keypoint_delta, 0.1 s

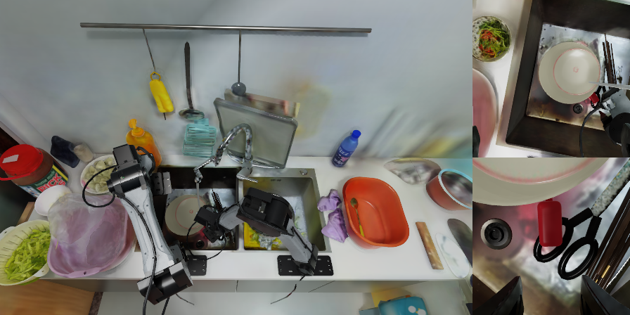R -78 1081 345, -21 96 17, 71 3 70, 42. L -264 729 375, -8 92 39, 98 0 21, 98. Camera 1178, 2 83 56, 100 -2 0

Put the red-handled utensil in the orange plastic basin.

R492512500499501506505497512 L500500500504500501496500499
